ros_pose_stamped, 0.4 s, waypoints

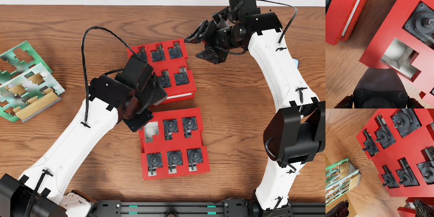R 453 -61 211, 20 67 -71, -36 -63 -69, 56. L 260 94 175, 13 -15 -98, -80 -60 -2, 42. Camera 31 31 903, 32 0 -95, -1 -100 0
right_pose: {position: {x: 0.4527, y: -0.0615, z: 0.2112}, orientation: {x: -0.901, y: 0.210, z: -0.022, w: 0.378}}
right_gripper: {position: 0.0559}
left_pose: {position: {x: 0.2604, y: 0.0937, z: 0.1751}, orientation: {x: 0.889, y: -0.446, z: 0.093, w: 0.038}}
left_gripper: {position: 0.0416}

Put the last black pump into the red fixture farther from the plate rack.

right_pose: {position: {x: 0.4115, y: -0.0734, z: 0.2512}, orientation: {x: -0.820, y: 0.295, z: 0.093, w: 0.482}}
right_gripper: {position: 0.0548}
left_pose: {position: {x: 0.2467, y: 0.0615, z: 0.1869}, orientation: {x: 0.782, y: -0.609, z: 0.109, w: 0.077}}
left_gripper: {position: 0.0000}
